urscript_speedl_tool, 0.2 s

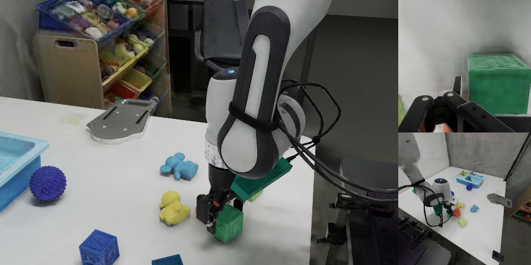R 56 614 670, 0 100 -1, -74 0 -68, 79. Camera 644, 0 50 86, 100 0 0

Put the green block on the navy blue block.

speedl(in_tool([-0.001, 0.001, -0.001, 0.01, -0.02, -0.01]), a=5)
rq_move(23)
